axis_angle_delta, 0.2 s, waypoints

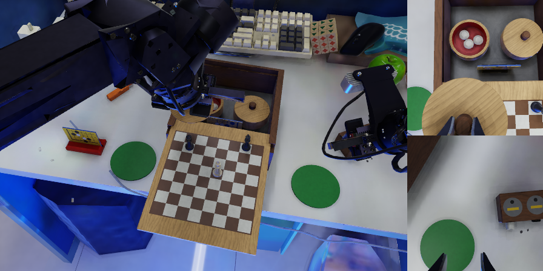R 434 -235 135, 48 20 -85, 39 -92 0, 25. L 428 40 197, 51 -5 -86, -10 -100 1, 13. Camera 75 -28 605, 57 8 -82, 13 -99 0

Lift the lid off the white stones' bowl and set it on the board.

right position: 0.0 0.0 0.0; rotation: 0.01 -0.72 0.70 0.1; gripper: 2.7
left position: -3.4 0.4 0.0; rotation: 0.54 0.84 0.07 1.0; gripper: 0.0
